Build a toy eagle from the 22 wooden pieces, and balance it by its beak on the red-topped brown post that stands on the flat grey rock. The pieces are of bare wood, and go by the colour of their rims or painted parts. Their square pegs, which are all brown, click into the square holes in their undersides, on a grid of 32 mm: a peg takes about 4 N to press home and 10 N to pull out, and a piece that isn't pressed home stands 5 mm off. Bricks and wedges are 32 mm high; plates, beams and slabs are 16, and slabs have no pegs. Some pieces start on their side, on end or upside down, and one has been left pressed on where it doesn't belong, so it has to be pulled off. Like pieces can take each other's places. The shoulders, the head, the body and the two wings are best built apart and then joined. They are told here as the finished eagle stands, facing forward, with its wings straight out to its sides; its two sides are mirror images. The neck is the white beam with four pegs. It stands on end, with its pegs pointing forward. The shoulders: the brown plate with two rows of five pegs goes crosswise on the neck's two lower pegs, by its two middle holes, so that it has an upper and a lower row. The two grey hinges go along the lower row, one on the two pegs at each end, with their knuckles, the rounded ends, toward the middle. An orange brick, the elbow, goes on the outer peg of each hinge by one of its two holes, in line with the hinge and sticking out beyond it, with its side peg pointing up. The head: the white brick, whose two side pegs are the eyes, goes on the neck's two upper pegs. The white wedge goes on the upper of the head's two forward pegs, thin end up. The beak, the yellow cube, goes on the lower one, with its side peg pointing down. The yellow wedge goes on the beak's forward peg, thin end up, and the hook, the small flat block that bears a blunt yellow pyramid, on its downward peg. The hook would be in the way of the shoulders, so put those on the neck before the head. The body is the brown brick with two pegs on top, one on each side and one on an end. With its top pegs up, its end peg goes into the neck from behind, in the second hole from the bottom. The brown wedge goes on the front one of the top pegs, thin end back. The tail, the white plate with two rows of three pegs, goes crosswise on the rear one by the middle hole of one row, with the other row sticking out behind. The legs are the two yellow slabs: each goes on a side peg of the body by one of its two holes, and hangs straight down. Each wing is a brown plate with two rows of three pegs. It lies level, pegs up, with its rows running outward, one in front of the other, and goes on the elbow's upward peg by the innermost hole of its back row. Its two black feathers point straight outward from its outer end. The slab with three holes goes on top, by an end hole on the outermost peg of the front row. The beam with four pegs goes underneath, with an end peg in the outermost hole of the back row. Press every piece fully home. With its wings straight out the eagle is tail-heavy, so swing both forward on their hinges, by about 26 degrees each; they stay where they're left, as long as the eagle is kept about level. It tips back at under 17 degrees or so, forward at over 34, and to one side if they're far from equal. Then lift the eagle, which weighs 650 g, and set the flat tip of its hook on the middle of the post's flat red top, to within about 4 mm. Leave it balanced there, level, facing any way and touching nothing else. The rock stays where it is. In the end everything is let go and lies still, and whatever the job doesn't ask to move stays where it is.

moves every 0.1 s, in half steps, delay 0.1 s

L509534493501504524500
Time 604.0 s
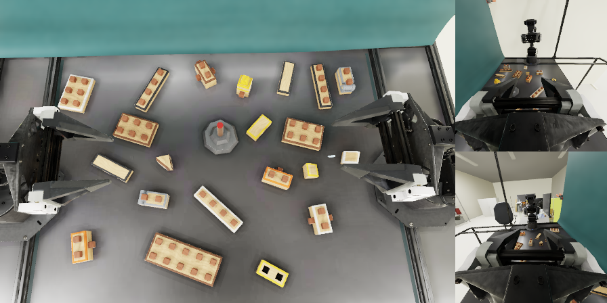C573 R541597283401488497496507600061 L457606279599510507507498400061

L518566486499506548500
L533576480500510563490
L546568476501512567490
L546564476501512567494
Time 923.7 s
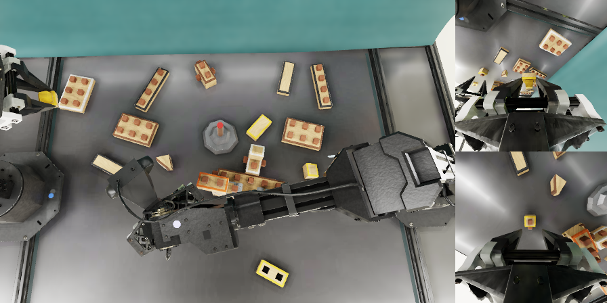C573 R472662264483597520574499568050 L410640318543589513470501595030

R505506491 L495522503
R505506491 L498512502
R507506491 L498508502
R505504491 L500504502
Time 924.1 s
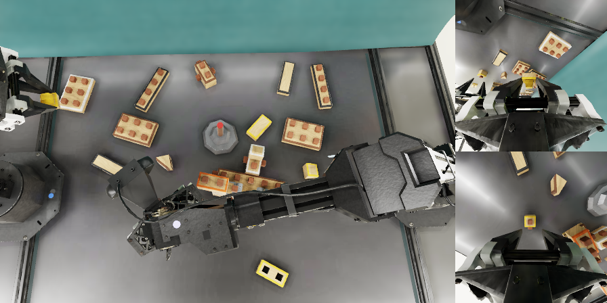C573 R472662264484597520574499568050 L409641319543589513470501595030

R505502491 L500504502
R505502495 L500506500
R505502493 L502504500
R505502493 L502506500
R503500494 L502504500
R505502493 L500504502
R505502493 L500506502
R505504495 L500504502
R505500495 L500504502
R505504491
R505502491 L502504502
R505502493
R503502490 L502506500
R503500492
R505502491
R505500493 L502504500
R505502491 L500504500
R505500495
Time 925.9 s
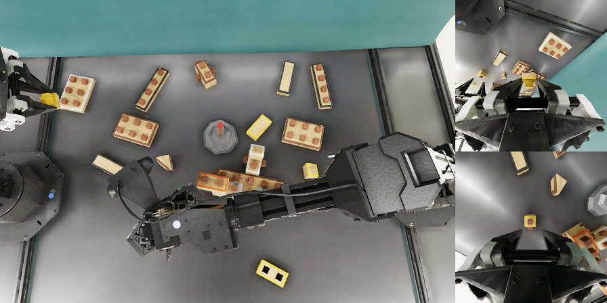C573 R472662264484597520574499568050 L409642319543589513470501595030

R505502493
R505502495
R504502488
R505502491
R505500493
R505500493
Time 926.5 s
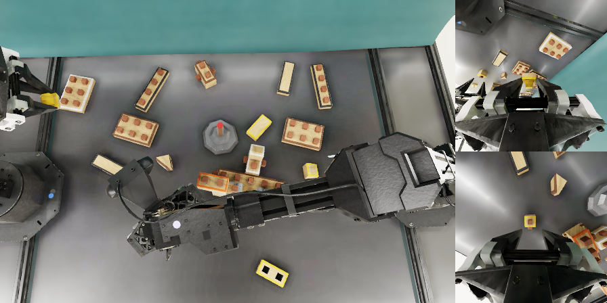C573 R472663264484597520574499568050 L409642319543589512470502595030

R505502491
R498502498
R493502505
R488506511
R488506513
R488520513
R490530513
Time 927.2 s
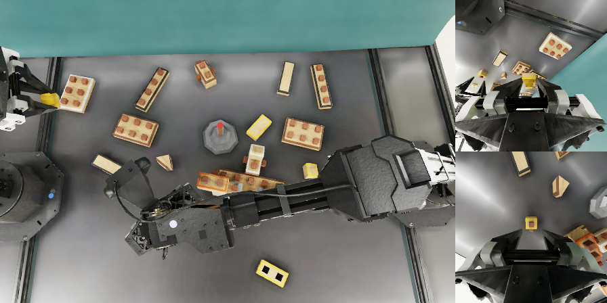C573 R470664265484597520573498568050 L409642319543589512470502595030

R491534507
R494534503
R494528497
R498526498
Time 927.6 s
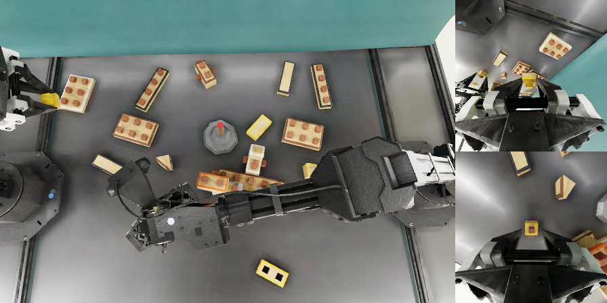C573 R469670266484597520573498568050 L409642319543589512470502595030

R498514500
R498510500
R500506500
hold
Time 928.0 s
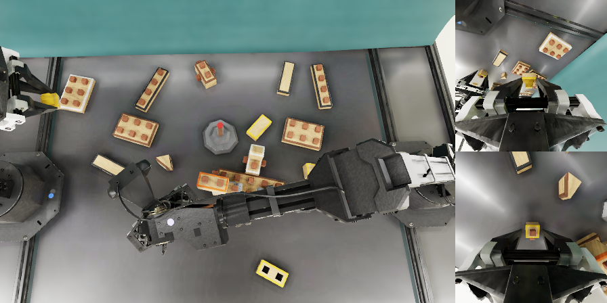C573 R469673266484597520573498568050 L409642319543589512470502595030

R500498500498502500460
R500498502498502500460
R500498500498502500464
R500500500498502500471
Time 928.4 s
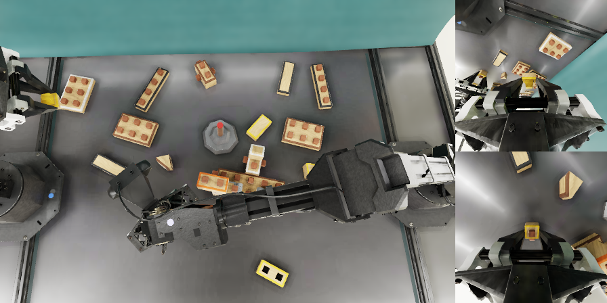C573 R468673266484597520573498568030 L409642319543589512470502595030

R500498500498500500471
R500498498498500500471
hold
hold
R500496502
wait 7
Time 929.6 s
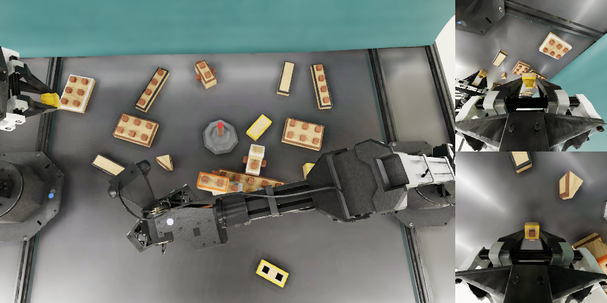C573 R468673266484597519573499568030 L409642319543589512470502595030

R501464506504492501490
R505428511508486497490
R508408527523466493490
R511398538534448490490
R512410542538438485490
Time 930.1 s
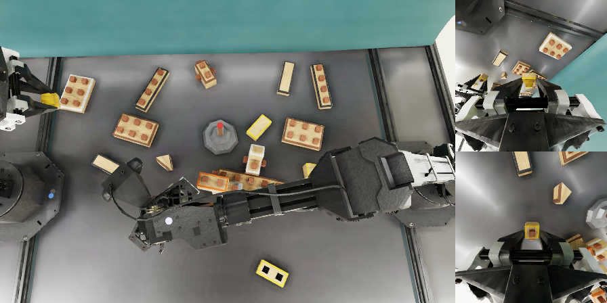C573 R470666269487596525562488578030 L409642319543589512470502595030

R515426540541436481490
R517442539541438477490
R520448533544436476490
R520450531544438472490
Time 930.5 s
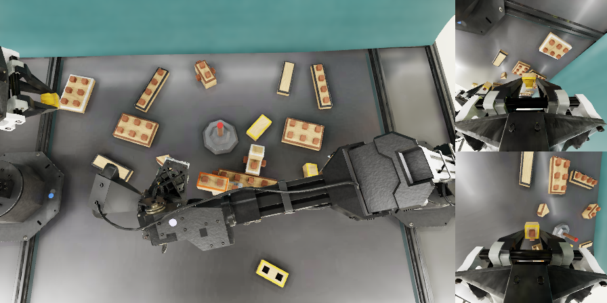C573 R472656278486590542523462590030 L409642319543589512470502595030

R516444530544438472490
R516444530543442467490
R516442530543444466490
R518442531546446462490 L520486503500514498490
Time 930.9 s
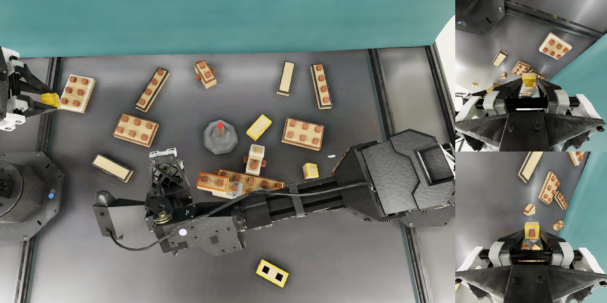C573 R475649286483579560473438574030 L409642319543589512470502595030

R517440526546446462490 L539470507503528496490
R517436526546448460490 L574446508503552492490
R513434522546450458490 L598430507501568490490
R513434520546454456490 L617422500502578488490
